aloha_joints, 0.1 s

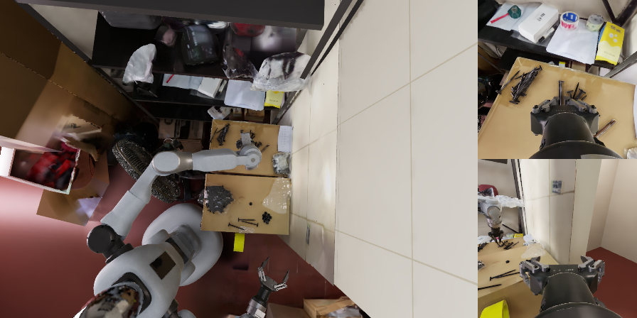R joints -105 58 70 133 41 -33 -23, 420 -342 179, 92 27 -29, 28 -96 0, 102. L joints 164 73 -111 -49 -157 -8 -81, 696 217 20, 23 39 -89, 86 -51 0, 13. Camera 497 26 1415, 8 9 -99, 75 -66 0
[2.857, 1.270, -1.932, -0.854, -2.747, -0.147, -1.416, 0.13, -1.834, 1.009, 1.219, 2.315, 0.716, -0.571, -0.407, 1.00]

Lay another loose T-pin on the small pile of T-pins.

[2.856, 1.270, -1.932, -0.856, -2.745, -0.145, -1.415, 0.13, -1.834, 1.009, 1.219, 2.315, 0.716, -0.571, -0.407, 1.00]
